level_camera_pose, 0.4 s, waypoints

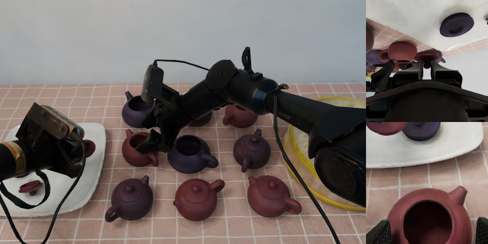R -87 489 421, -73 68 3, 4 1 100, 63. L -210 465 378, 45 58 68, -80 -7 59, 12. Camera 554, -1 73 69, 100 1 0
R478622355427568503504501600063 L447616345545558568420493559012

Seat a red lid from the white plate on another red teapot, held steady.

R477626354426567502503500600064 L457612351546565560427489567007
